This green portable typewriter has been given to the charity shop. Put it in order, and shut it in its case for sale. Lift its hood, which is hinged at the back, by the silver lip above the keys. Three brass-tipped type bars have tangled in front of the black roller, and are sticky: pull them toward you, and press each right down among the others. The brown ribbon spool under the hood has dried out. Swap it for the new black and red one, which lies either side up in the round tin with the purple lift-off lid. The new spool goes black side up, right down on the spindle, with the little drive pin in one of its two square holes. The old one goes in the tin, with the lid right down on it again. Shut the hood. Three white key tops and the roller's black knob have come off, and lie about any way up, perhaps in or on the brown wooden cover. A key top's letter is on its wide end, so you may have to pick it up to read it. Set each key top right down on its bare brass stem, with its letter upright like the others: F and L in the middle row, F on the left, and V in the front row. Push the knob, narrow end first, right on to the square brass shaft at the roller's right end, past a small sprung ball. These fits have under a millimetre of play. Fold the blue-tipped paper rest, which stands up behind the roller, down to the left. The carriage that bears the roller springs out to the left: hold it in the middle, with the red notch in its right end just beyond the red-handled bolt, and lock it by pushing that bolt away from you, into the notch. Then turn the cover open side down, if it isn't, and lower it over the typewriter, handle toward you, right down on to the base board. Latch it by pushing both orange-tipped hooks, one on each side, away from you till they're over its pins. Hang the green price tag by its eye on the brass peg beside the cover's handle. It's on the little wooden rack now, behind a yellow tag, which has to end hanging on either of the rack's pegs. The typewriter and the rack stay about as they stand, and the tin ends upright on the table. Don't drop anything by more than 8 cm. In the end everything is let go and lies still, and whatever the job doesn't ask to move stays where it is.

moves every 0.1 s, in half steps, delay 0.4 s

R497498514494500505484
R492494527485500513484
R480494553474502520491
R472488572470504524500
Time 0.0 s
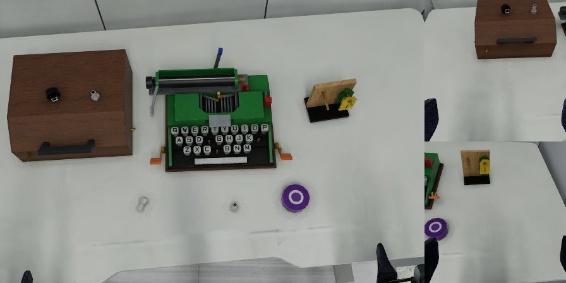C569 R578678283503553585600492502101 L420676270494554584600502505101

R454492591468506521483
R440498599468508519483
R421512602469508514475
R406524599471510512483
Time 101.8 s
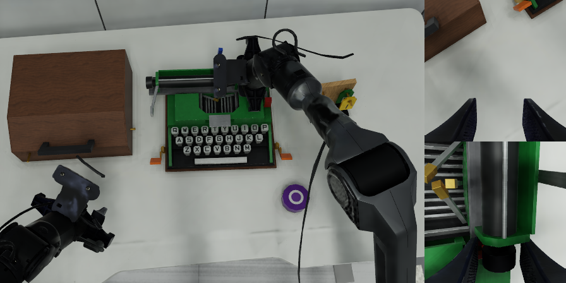C569 R516718376481591536496463593033 L448704303517586548588508453036

R472482450496548522516
R460482447498556524516
R458482448500560526508
R460482449500562528500
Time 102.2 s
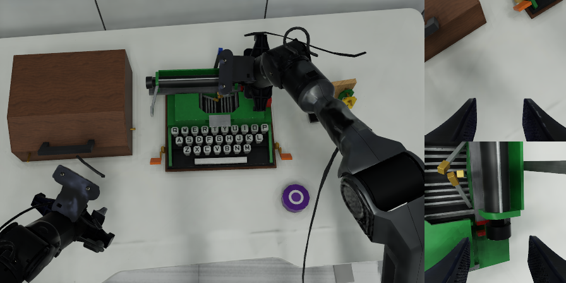C569 R518710372481591537504463593047 L448704303517586548588508453036

R466486453500562528500
R469490457500562528500
R473498462500562528500
R477502462500562528500
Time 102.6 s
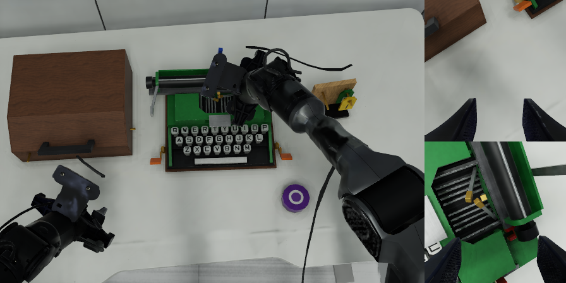C569 R512708363483590541537468587062 L448704303517586548588508453036

R483510464500562526500
R485514469498562526500
R486518471498560526500
R490522471498560526500
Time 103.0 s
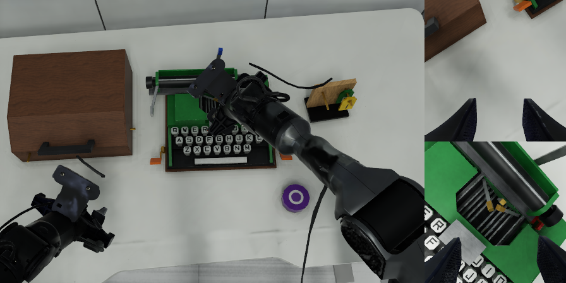C569 R508708356487588545570476568062 L448704303517586548588508453036

R494526471498554522500
R496526474497550518500
R500524478497538512500
R501520482497528508500
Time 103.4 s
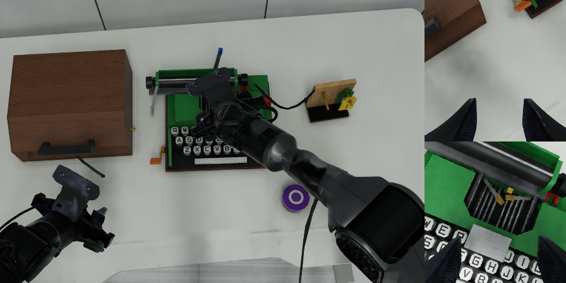C569 R505710352491587549592488538062 L448704303517586548588508453036

R503516486498516504500
R505514488498510500500
R507512491
R507510491
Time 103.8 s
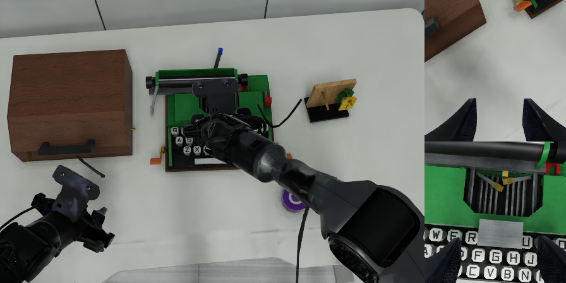C569 R504712349495586551599500511062 L448704303517586548588508453036

R507510491
R505510490
R505508492
R502504496
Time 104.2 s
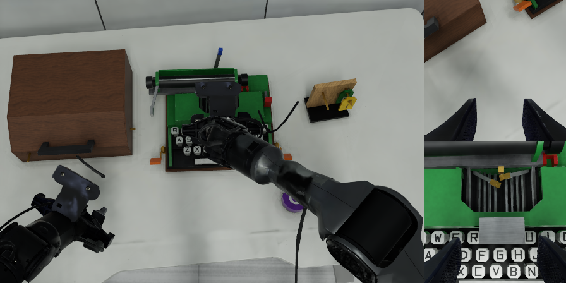C569 R503713348495586551600503504062 L448704303517586548588508453036

hold
hold
hold
hold
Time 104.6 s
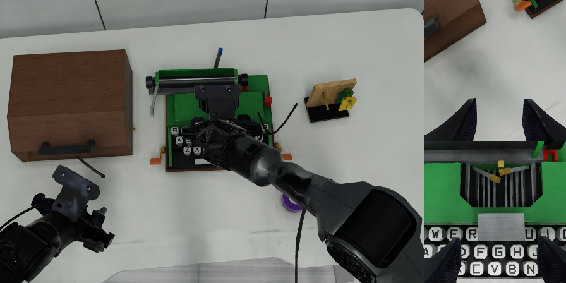C569 R504714347496586551600501505062 L448704303517586548588508453036

R500508506
R501516510
R501518512
R501510512
R499508514500502504500
R497508516
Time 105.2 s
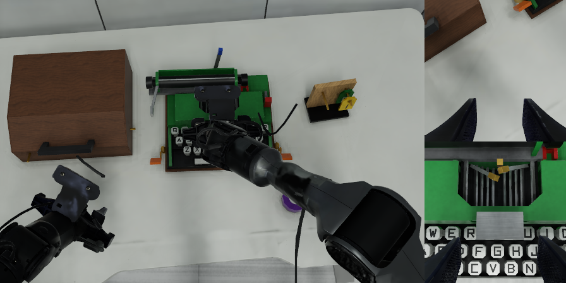C569 R504715347497586550600500505062 L448704303517586548588508453036

R497510518
R495508518502502506500
R493502517503502506500
R493496515503500506495
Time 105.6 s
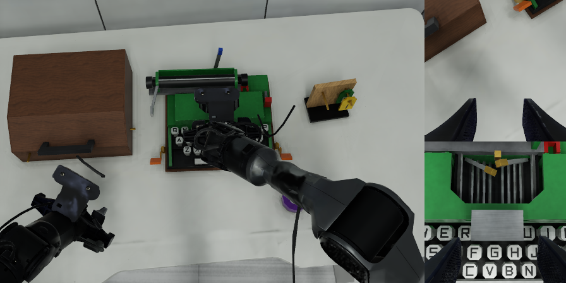C569 R505718347499587549600498505062 L448704303517586548588508453036

R493492513503500506495
R493492513504500504492
R495492512504500504492
R495492512504500504492
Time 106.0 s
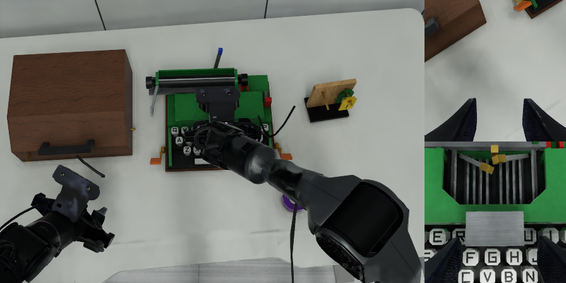C569 R505721348499588548600498505061 L448704303517586548588508453036

R495492512502500504492
R495492508502500504492
R498496504502500502492
R500500500500500500492
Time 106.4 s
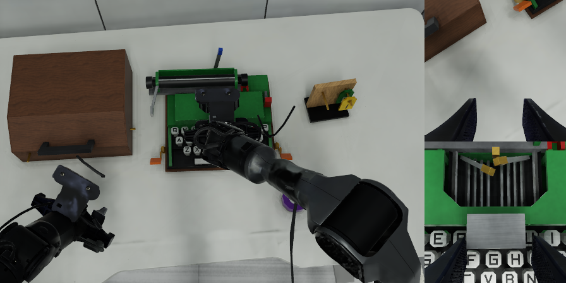C569 R505721348499587549600499505051 L448704303517586548588508453036

R500500500500500500495
R500500500500500500495
R500500500500500500506
hold
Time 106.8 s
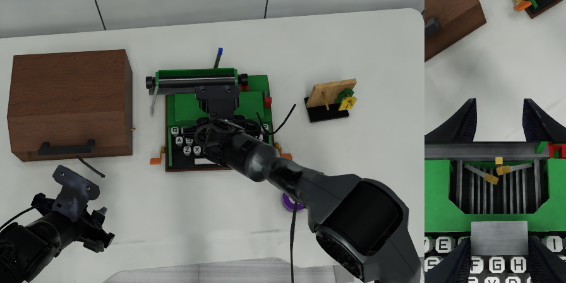C569 R504720350497587550600500505044 L448704303517586548588508453036

hold
hold
R500472502
R500444504504500500500
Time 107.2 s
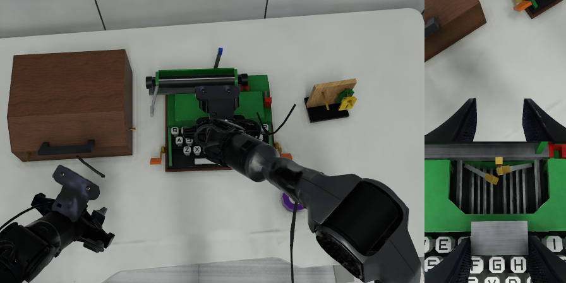C569 R504720350497587550600500505044 L448704303517586548588508453036

R501424518
R499406532508502503500
R498408550510502503500
R499416564512502505500
R497430580511504507500
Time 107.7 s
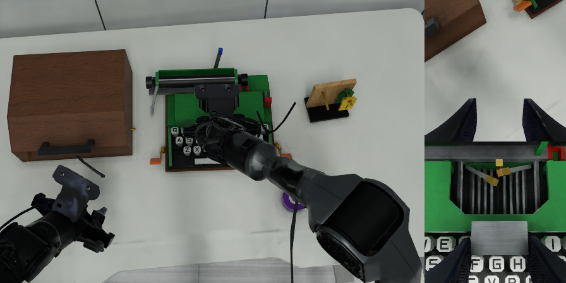C569 R504718350498587549600500505044 L448704303517586548588508453036

R497450580509504507500
R499472558506504504500
R498486546
R498492544504502502500
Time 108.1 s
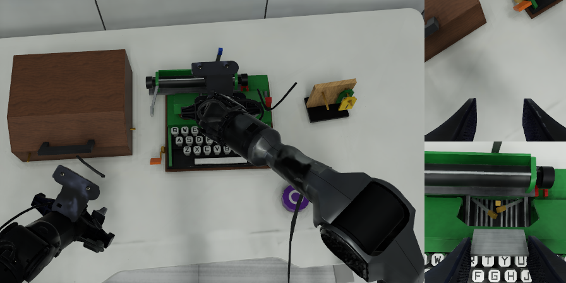C569 R504706357498585552600498507044 L448704303517586548588508453036

R498494544
R499496540
R498498526
R498498520504502500500
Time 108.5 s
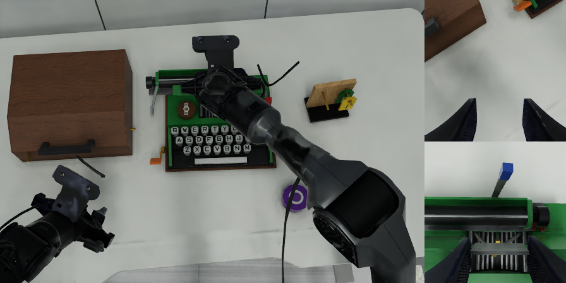C569 R503702367497584554600500506044 L448704303517586548588508453036

R499498518
R498500520
R498500522
R498500524
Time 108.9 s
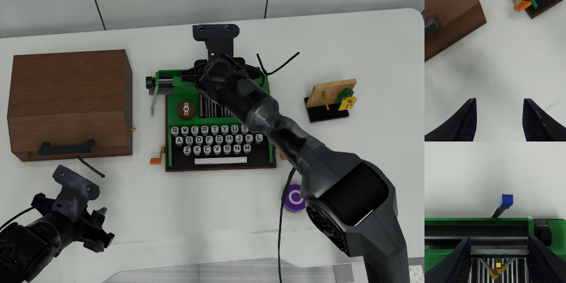C569 R503702372497583555600501505044 L448704303517586548588508453036

R498500522
R499498514
R499496508
R500494504504500500518
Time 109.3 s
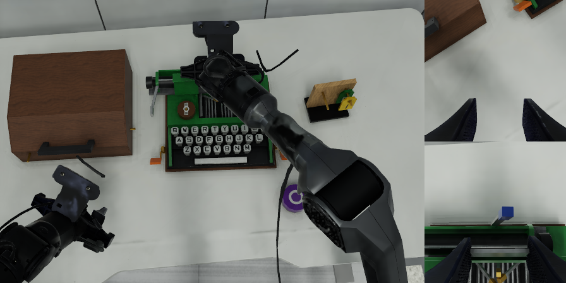C569 R503703375497583556600500505044 L448704303517586548588508453036

R500496504504500500519
R500496504502500500512
hold
hold
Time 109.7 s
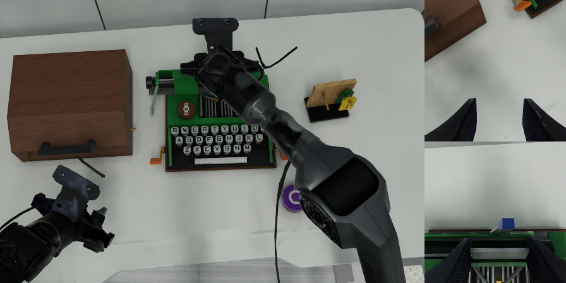C569 R503703377497583556600500505047 L448704303517586548588508453036

hold
hold
hold
hold
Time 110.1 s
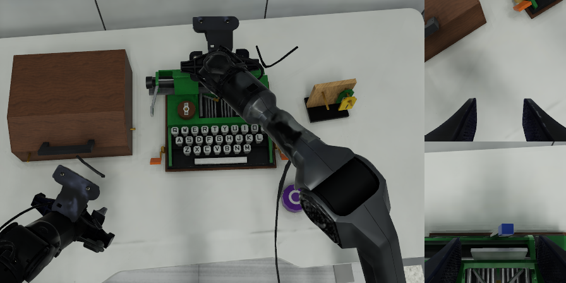C569 R503703377497582557600501505062 L448704303517586548588508453036

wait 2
R499486486
R498470474
R501462466498500502492
R499460460496498502492
R497492466494498500485
R498524474494498500485
R498554480492498499485
R495564484494498500485
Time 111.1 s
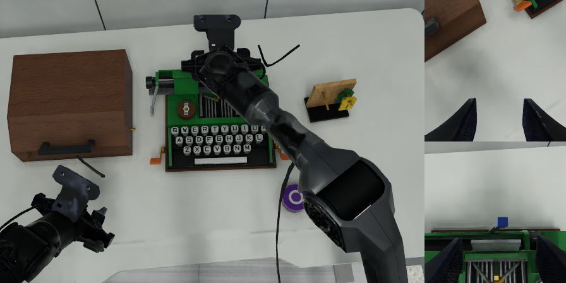C569 R504699375497582557600501504057 L448704303517586548588508453036

R493552489498498502485
R493546491498498502485
R493534493498498500485
R494526496500498500487
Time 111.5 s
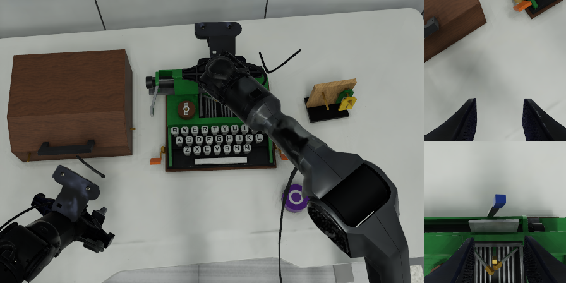C569 R504702371498584554600500504036 L448704303517586548588508453036

R494518496500498500490
R494512498500498500492
R494510498500498500495
R494508498
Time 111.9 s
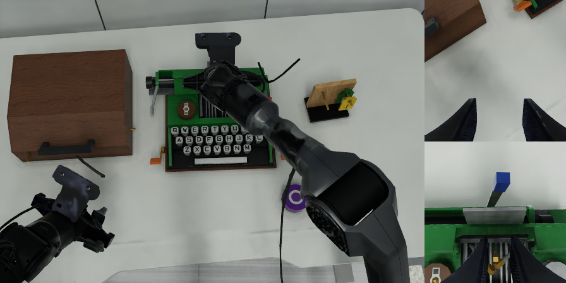C569 R504707370497585553600501504014 L448704303517586548588508453036

R494508498
R494506498
R496506498
R498506498
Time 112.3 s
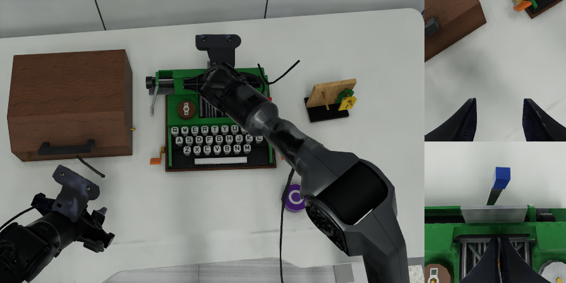C569 R504708370497585553600501504000 L448704303517586548588508453036

R498504498
hold
hold
hold
hold
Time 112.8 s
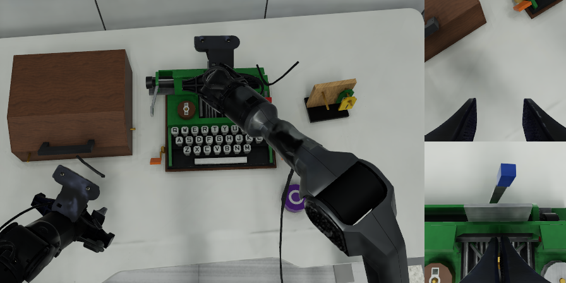C569 R503709370497585553600501505000 L448704303517586548588508453036

R502512500
R500524500
R500532500
R498536500
R499532488
R498526474
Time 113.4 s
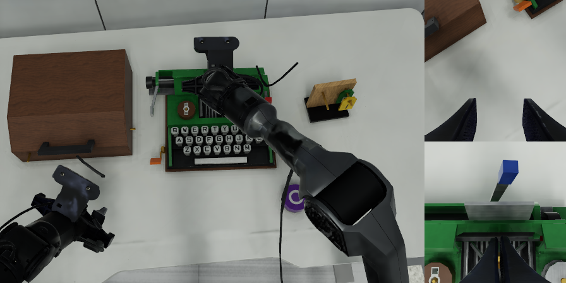C569 R503710370497585553600501505000 L448704303517586548588508453036

R499526466
R499524464
R500516476
R499514486
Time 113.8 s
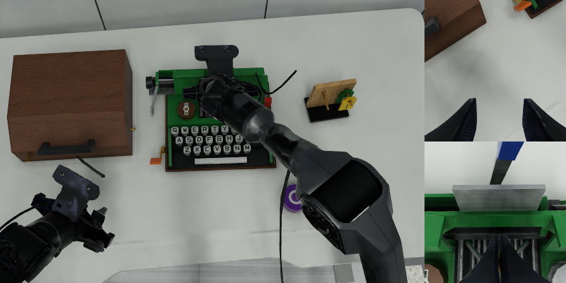C569 R504716368497585552600500505000 L448704303517586548588508453036

R499514492
R498514494
R500514494
R500514496
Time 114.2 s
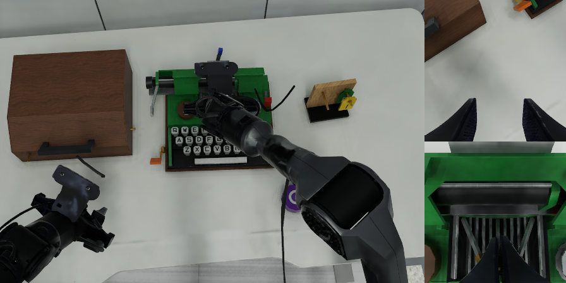C569 R504721363498585552600500505000 L448704303517586548588508453036

R500516498
R500520498
R500522498
R500518498
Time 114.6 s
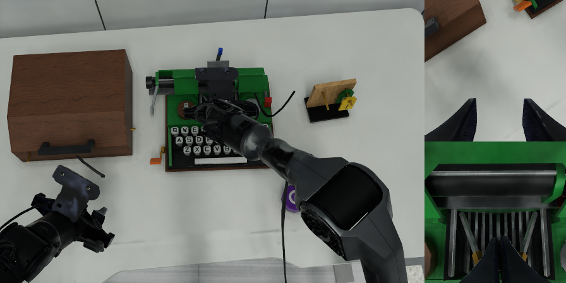C569 R504724362497585553600501505000 L448704303517586548588508453036

R500512498
R502508498
R502508498
R502508498
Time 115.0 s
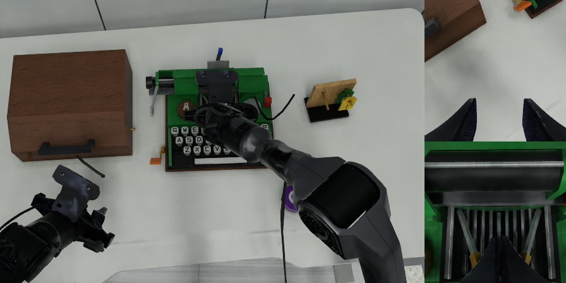C569 R503726362497584553600501505000 L448704303517586548588508453036

R502508498
R502506498
R502506498
R502506498
R502506498
R502506498
R502506498
R502506498
R502506498
R502504498
R502504498
R502504498
R502504498
R502504498
R502504498
R502504498
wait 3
R501482490
R502458480
R504462480500500500540
R499464486500500500540
R495468494502500500540
R492470497504498500529
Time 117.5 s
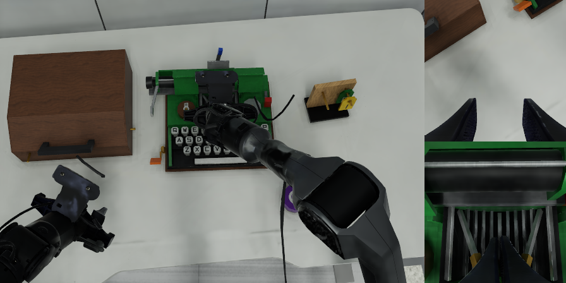C569 R503726362496584554600501505000 L448704303517586548588508453036

R498472500504500500518
R498472500504500500518
R498474500502500500518
R498482500502500500518
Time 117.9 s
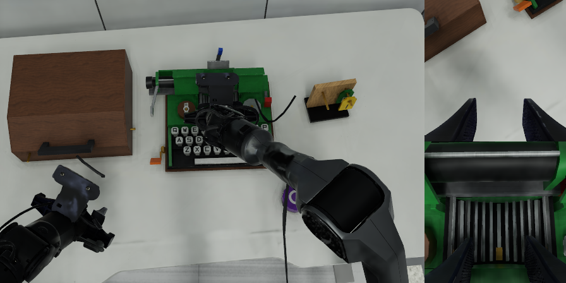C569 R504725360496585552600502505041 L448704303517586548588508453036

R498488500502500500518
R498488502504500500518
R498488500502500500518
R498488500502500500518
R498488500502500500518
R498488502502500500518
R498488502502500500518
R498488500502500500518
R498488500502500500518
R498490500502500500518
R498490500502500500518
R498492502502500500518
R496496502502500502512
R498512506
R497512508
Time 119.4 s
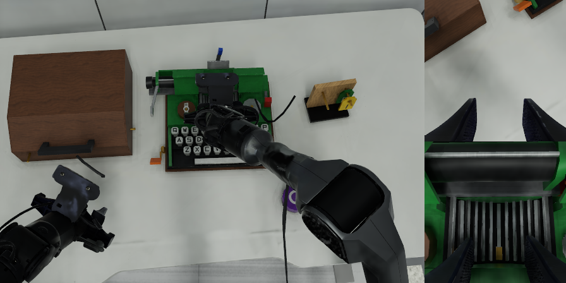C569 R504724360497585553600501505044 L448704303517586548588508453036

R499510508
R500508506
R500506504
R500506504
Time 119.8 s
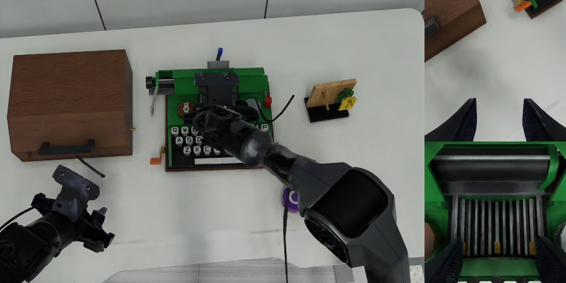C569 R504722359498585553600500505059 L448704303517586548588508453036

R500506502
R500506500
R500504498
R500504498
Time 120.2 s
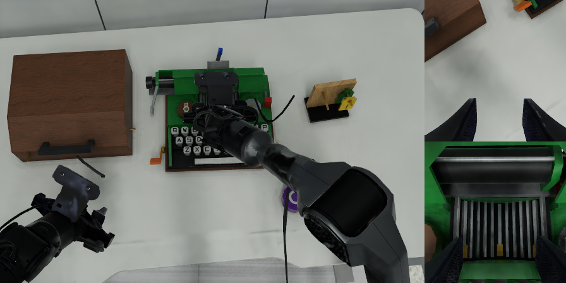C569 R503722360497584554600501505059 L448704303517586548588508453036

R500504498
R500482498
R502462498
R513456487496502500511
R522450480496506500511
R540456457492510501508
R560472435488514501500
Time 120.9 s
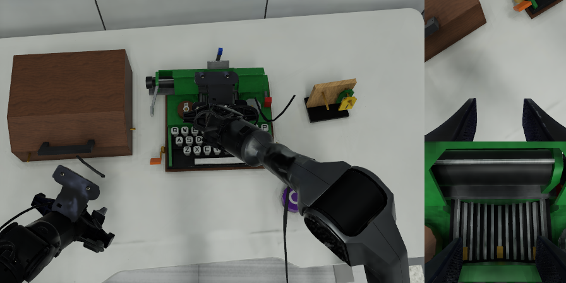C569 R503722360496584554600501505059 L448704303517586548588508453036

R582486406482518503500
R597492390478522504500
R606498382475526506500
R610504383473530506500
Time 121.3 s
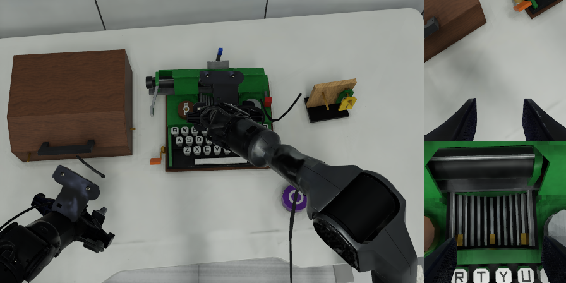C569 R507719355497586550600501503069 L448704303517586548588508453036

R601512394473530506500
R590518405473528506500
R575516422477524506500
R562514435482520505500
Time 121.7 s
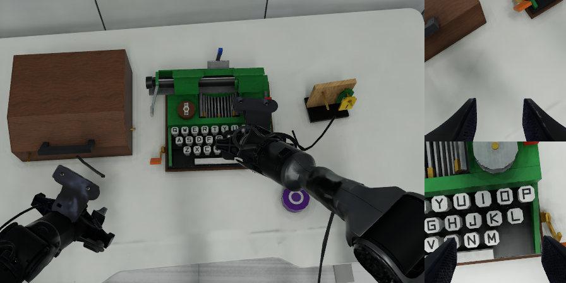C569 R523720337502593538600501492069 L448704303517586548588508453036

R544506453488514505500
R531502466492510505500
R518496481496506504500
R511492489
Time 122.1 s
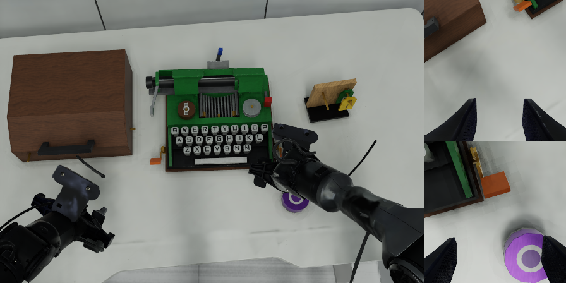C569 R538725321506597522597500476069 L448704303517586548588508453036

R504490494
R502488498
R500488500
R500488500
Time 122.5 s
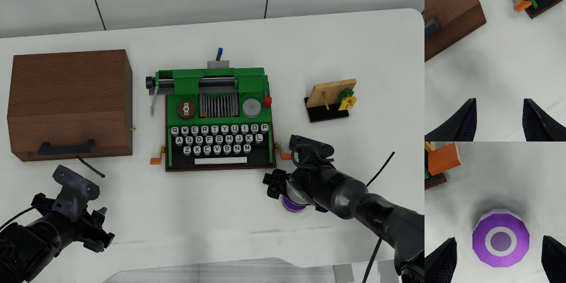C569 R543727315506599516595499470069 L448704303517586548588508453036

R500488500
R500488500
R500490502
R500494500
hold
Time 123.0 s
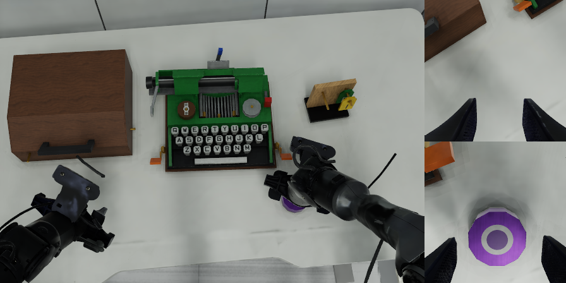C569 R544727315506599516595499470069 L448704303517586548588508453036

hold
hold
hold
R500512500500502502500
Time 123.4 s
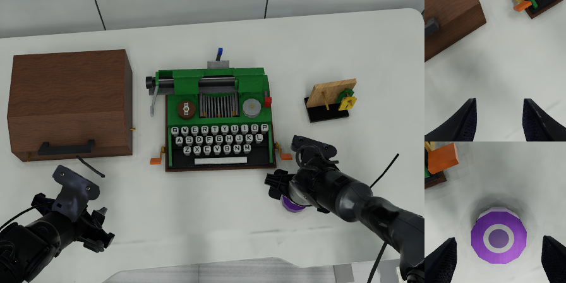C569 R543726315505598517595501470069 L448704303517586548588508453036

R500524502
R500532500
R500534500
R500528500498502498500
R502526500
R502524500
R500526500
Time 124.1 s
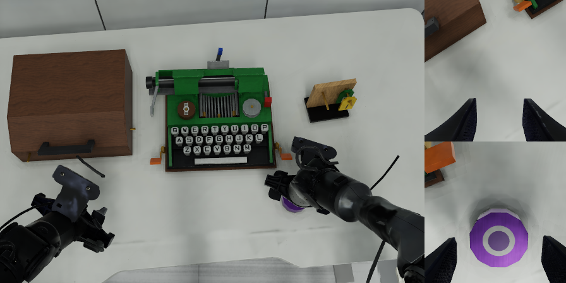C569 R543728315504598517595501470069 L448704303517586548588508453036

R500526500
R500520500
R502514498
R502510498
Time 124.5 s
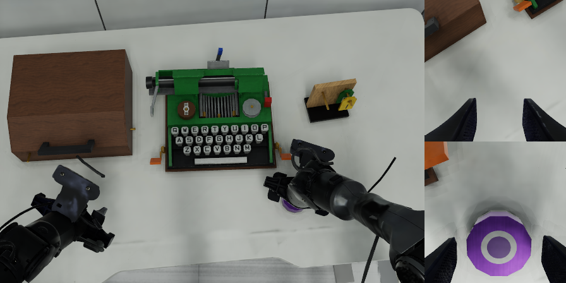C569 R543731315505599516595501469069 L448704303517586548588508453036

R502508498
R502508498
R502508498
R500506498
